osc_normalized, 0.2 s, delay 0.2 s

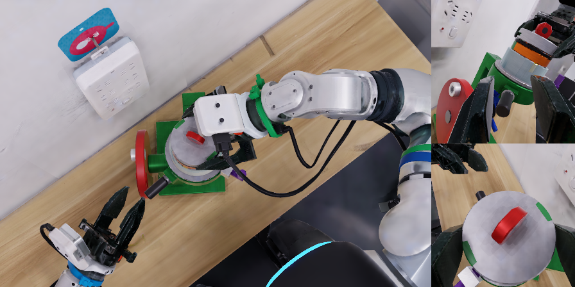R 281 -22 267, 29 75 -60, 93 -37 -1, 71. L 274 106 224, 37 -91 20, -86 -25 45, 31. Camera 127 59 1050, 17 -12 -98, -60 -80 0

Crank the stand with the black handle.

[0.000, 0.000, 0.000, 0.000, 0.000, 0.000, -0.47, -0.011, -0.009, -0.030, -0.132, 0.126, 0.125, 0.24]
